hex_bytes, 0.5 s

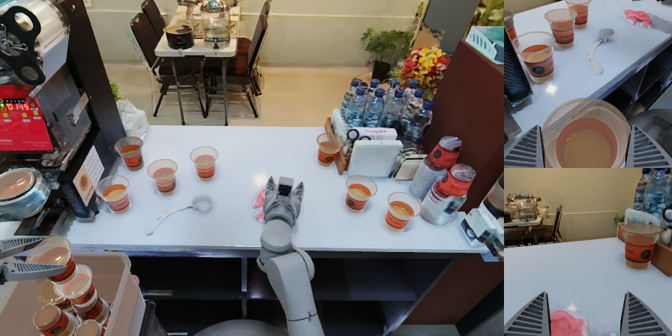R 121 712 692, 18 33 93, 98 3 -20, 86. L -473 677 406, 51 66 55, 73 1 -69, 98. Camera 787, 1 68 73, 100 -2 0

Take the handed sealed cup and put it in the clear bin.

8B69929D05E37F189D4655846F268780780D7E636A
